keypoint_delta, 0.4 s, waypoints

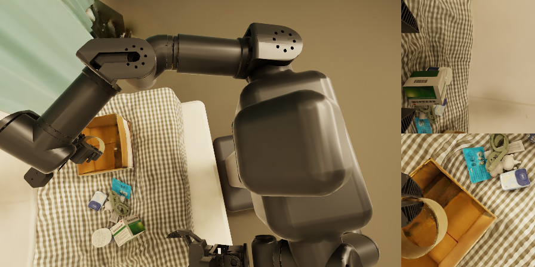R -358 740 100, 3 100 1, -78 1 62, 4. L -122 776 -222, -97 24 -1, -2 -1 100, 94. Camera 953, 0 97 22, 100 0 0

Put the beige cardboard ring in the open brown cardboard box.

R493523537498500509510499509
